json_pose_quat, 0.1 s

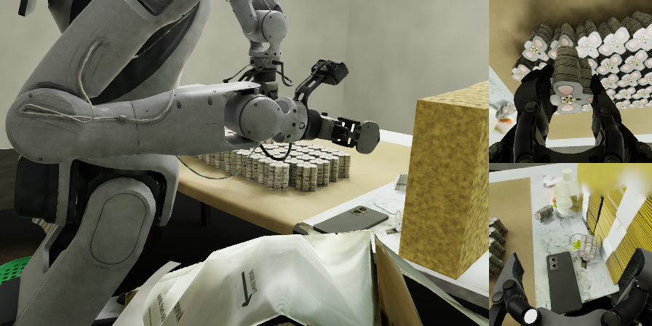R 362 -248 218, 97 12 -23, 13 -99 2, 121. L 307 98 161, -1 -1 -100, -26 97 -1, 37. Camera -144 -983 439, 33 89 -31, 94 -35 0
{"right": {"position": [0.362, -0.248, 0.218], "rotation": [0.034, -0.782, -0.055, -0.620], "gripper": 0.121}, "left": {"position": [0.307, 0.098, 0.161], "rotation": [0.005, 0.131, -0.991, 0.004], "gripper": 0.037}}

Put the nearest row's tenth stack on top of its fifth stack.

{"left": {"position": [0.300, 0.130, 0.164], "rotation": [0.000, 0.208, -0.978, 0.000], "gripper": 0.020}}
